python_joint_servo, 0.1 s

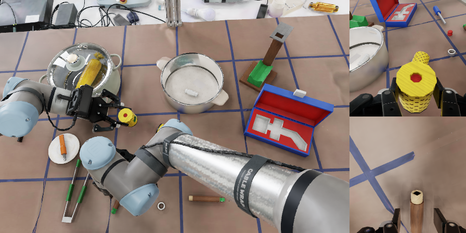R joints 139 -59 100 -127 -78 71, 240 205 24, -24 10 -97, -39 -92 0, 47. L joints -72 -103 -119 -80 38 138, 477 166 144, -6 -85 -52, -98 15 -14, 46. Camera 174 -15 800, 41 3 -91, -2 -100 -5
right.servo_j([2.428, -1.028, 1.748, -2.212, -1.356, 1.246])
right.gripper.move(0.047)
left.servo_j([-1.254, -1.795, -2.075, -1.392, 0.656, 2.402])
left.gripper.move(0.046)

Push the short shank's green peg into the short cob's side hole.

right.servo_j([2.429, -1.019, 1.753, -2.227, -1.356, 1.248])
right.gripper.move(0.006)
left.gripper.move(0.006)
